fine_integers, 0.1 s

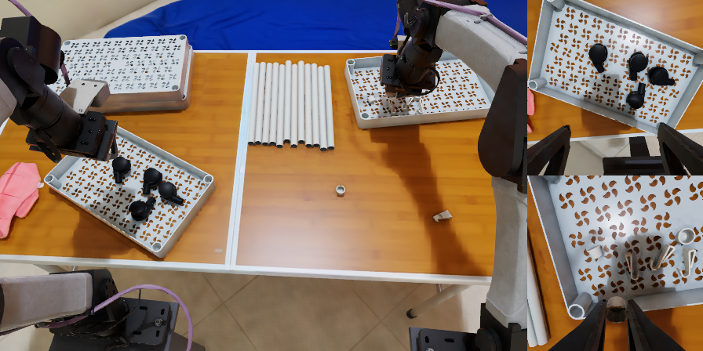R 504 -189 83, 24 7 -97, -2 -100 -8, 17. L 244 356 193, 21 5 -98, -6 -100 -6, 70. Camera -73 2 704, 49 9 -87, 10 -99 -5
50413,-18948,8307,-30459,513,-3770,1677,24372,35586,19260,-30711,983,-3206,6956

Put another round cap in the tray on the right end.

54640,-19159,7979,-30046,786,-5223,0,24350,35582,19258,-30727,985,-3211,7008
